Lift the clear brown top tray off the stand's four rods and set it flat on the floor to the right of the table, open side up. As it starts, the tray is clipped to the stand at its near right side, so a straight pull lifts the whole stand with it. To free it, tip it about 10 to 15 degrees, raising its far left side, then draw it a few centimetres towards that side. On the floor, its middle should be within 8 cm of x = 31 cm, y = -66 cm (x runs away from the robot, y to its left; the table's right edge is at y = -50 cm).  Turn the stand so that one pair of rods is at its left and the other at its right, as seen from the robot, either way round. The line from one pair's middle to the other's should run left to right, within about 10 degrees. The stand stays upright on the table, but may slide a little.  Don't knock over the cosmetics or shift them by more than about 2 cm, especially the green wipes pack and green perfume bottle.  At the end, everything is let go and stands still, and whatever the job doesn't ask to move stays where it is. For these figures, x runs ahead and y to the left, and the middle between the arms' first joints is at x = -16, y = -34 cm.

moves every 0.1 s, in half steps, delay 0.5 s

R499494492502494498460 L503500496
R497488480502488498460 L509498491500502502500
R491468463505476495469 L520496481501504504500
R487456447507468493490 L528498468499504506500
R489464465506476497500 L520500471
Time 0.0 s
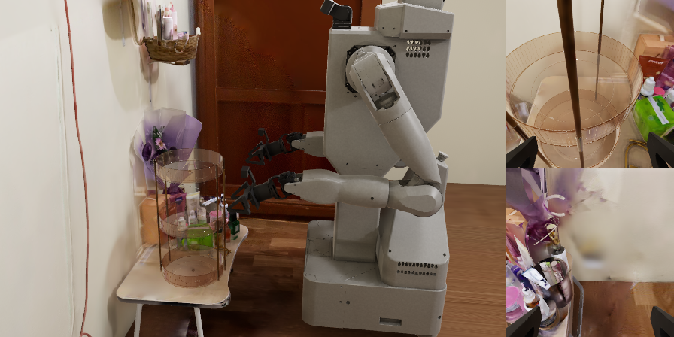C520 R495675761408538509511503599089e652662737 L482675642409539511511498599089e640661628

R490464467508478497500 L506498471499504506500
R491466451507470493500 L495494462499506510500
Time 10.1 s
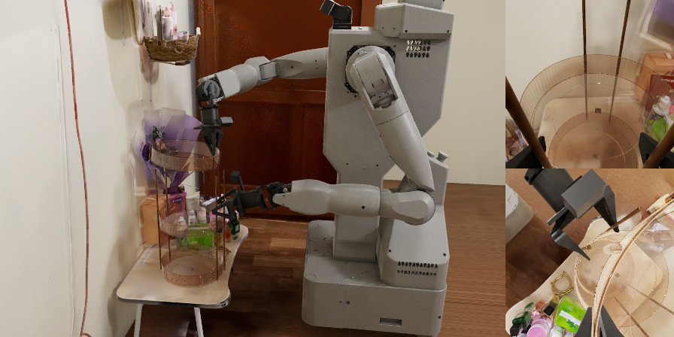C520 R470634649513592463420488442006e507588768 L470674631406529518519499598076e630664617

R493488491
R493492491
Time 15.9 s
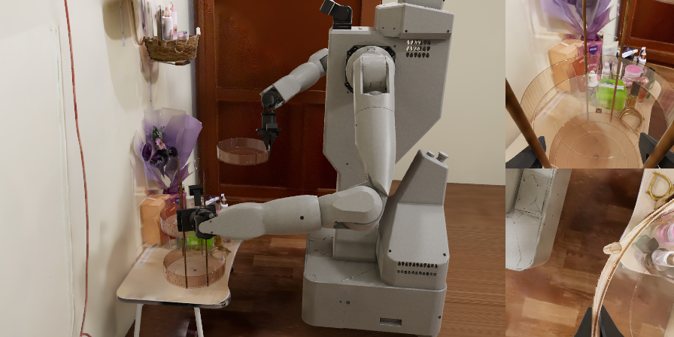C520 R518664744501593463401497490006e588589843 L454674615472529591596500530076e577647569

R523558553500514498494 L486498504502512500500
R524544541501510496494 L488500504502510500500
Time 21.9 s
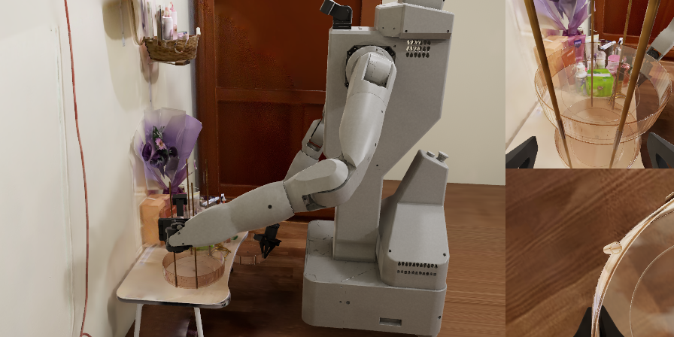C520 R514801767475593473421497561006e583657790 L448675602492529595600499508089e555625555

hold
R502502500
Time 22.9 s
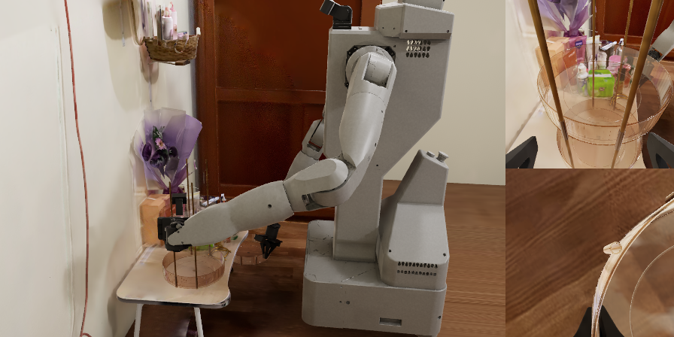C520 R515802768475593473421497561006e583657789 L447674602492529595600500509089e555625555

R497506496
R500500500
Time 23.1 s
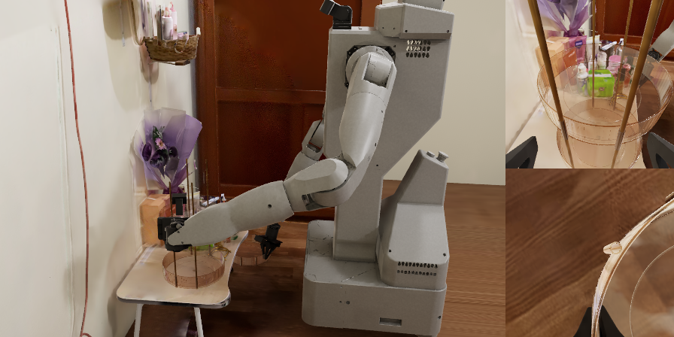C520 R515803767475593472421497561006e582658788 L448674602492529595600500509089e555625555

R500500500
hold
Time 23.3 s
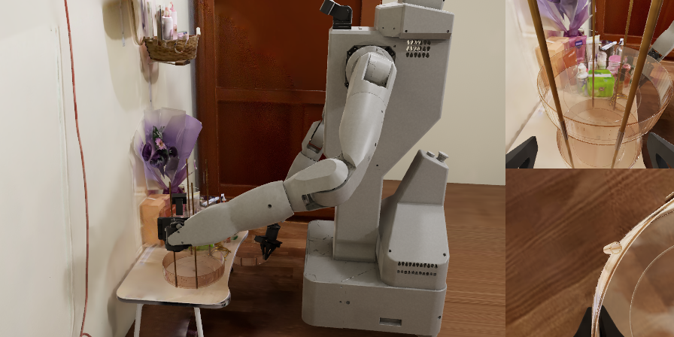C520 R515803767475593472421497561006e582658787 L448674602492529595600500508089e555625555

hold
hold
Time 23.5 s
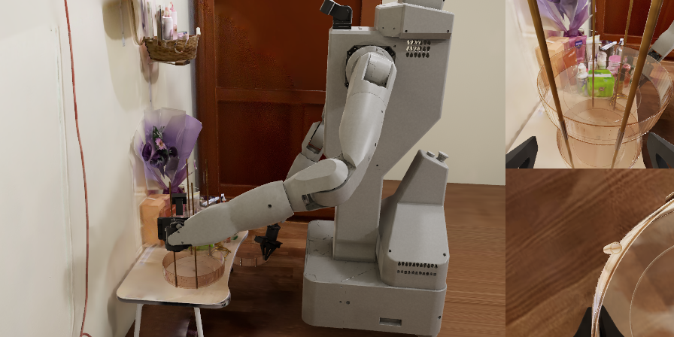C520 R515804767475593472421497561006e582658786 L448674602492529595600500508089e555625555

R500500502500500500539
R500500502500500500539
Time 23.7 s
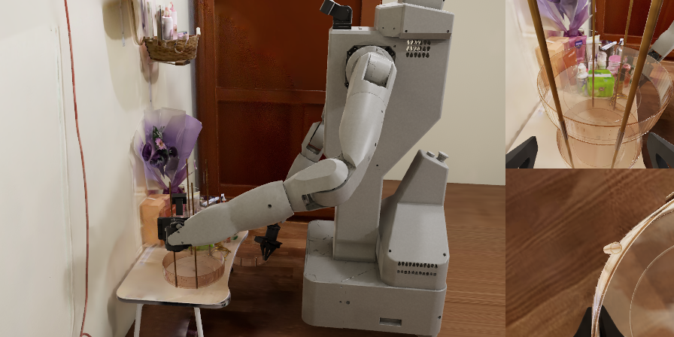C520 R515804767475592472421497561006e582658785 L448674602492529595600500508089e555625555

R500500500500500500531
R500500500500500500511
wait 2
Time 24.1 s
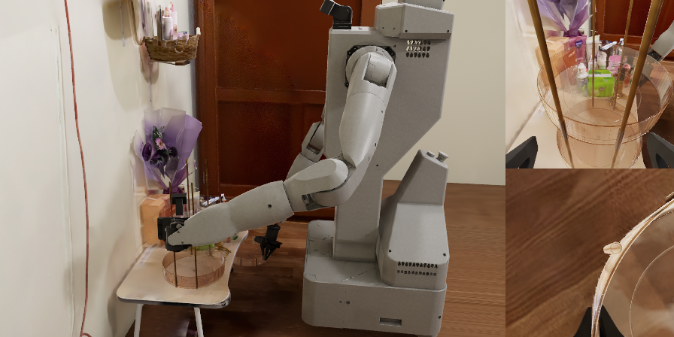C520 R515804767475593472421497562010e582658786 L448674602492529595600500508089e555625555

hold
R500482500
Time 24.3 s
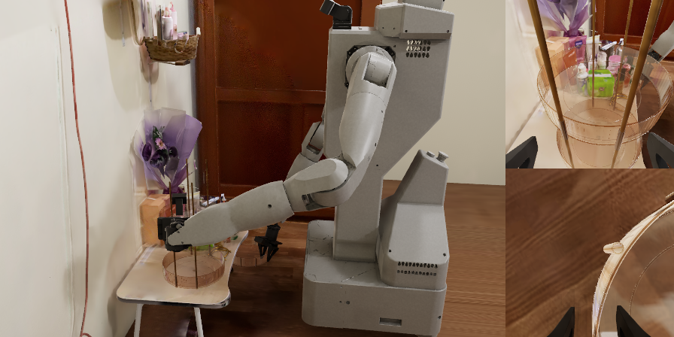C520 R515804767475593472421497562038e582658786 L448674602492529595600500508089e555625555

R500462500
R500438500
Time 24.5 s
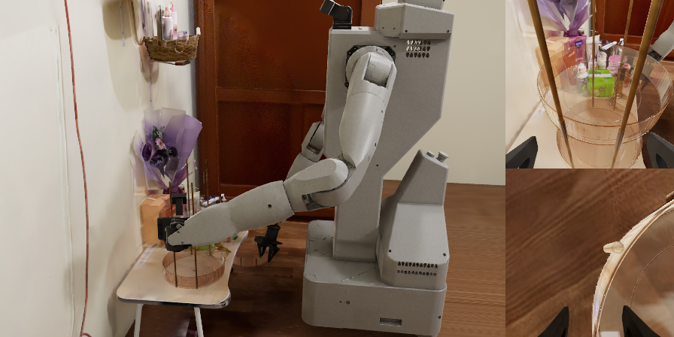C520 R515804767475593472421497562043e582658786 L448674602492529595600500508089e555625555

R504452518
R503440524
R504440516
R500438498
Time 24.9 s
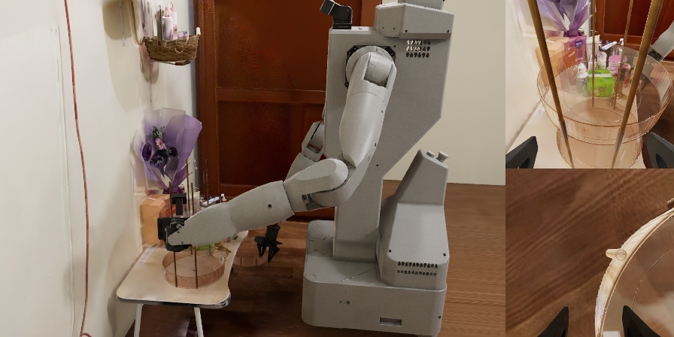C520 R515802765475592471421498561044e583657788 L448674602492529595600500508089e555625555

R501468508
R501490508
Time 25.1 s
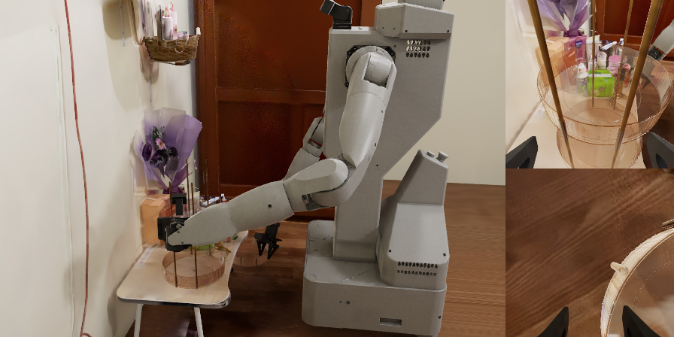C520 R515796763475592470420498560044e585654795 L448674602492529595600500508089e555625555

hold
hold
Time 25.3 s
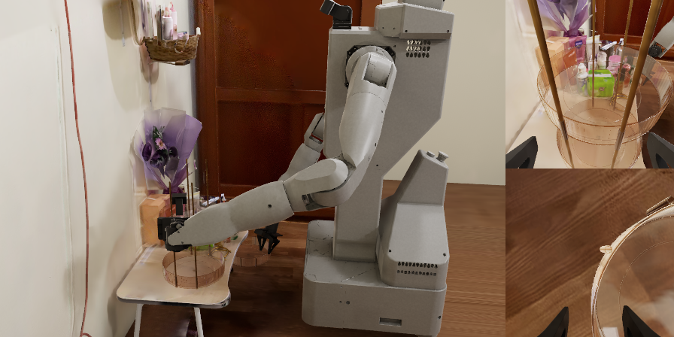C520 R515791766475593472421497561044e587651801 L448674602492529595600500508089e555625555

hold
hold
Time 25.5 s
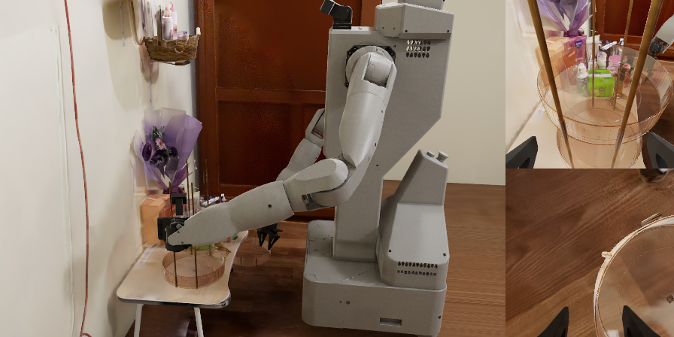C520 R515786766475593471421497561044e588648805 L448674602492529595600500508089e555625555

hold
hold
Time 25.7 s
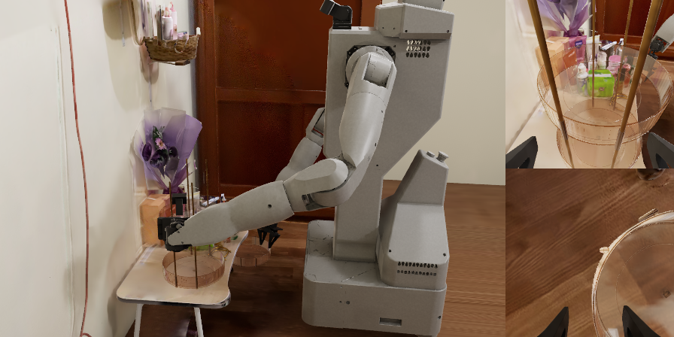C520 R515785767475593472421497561044e589647806 L448674602492529595600500508089e555625555

hold
hold
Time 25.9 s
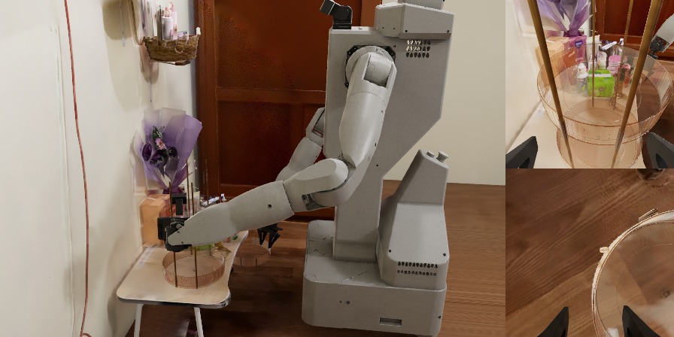C520 R515785767475593472421497561044e589647806 L448674602492529595600500508089e555625555

hold
hold
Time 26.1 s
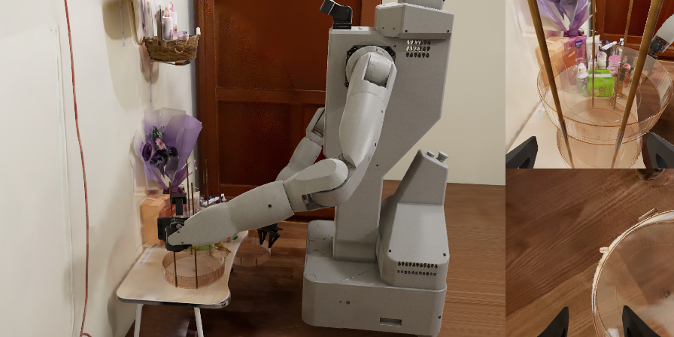C520 R515785767475593472421497561044e589647806 L448674602492529595600500508089e555625555

hold
hold
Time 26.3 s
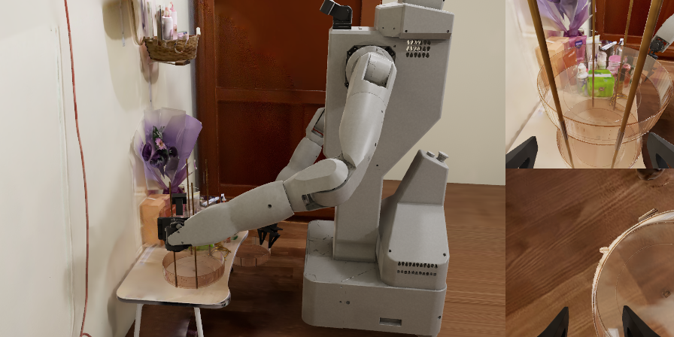C520 R515785767475593472421497561044e589647806 L448674602492529595600500508089e555625555

hold
hold
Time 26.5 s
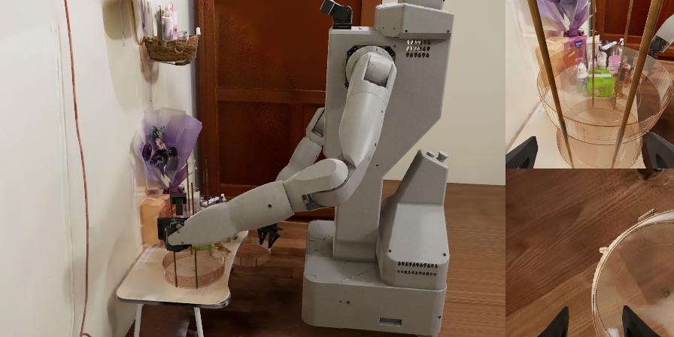C520 R515785767475593472421497561044e589647806 L448674602492529595600500508089e555625555

done
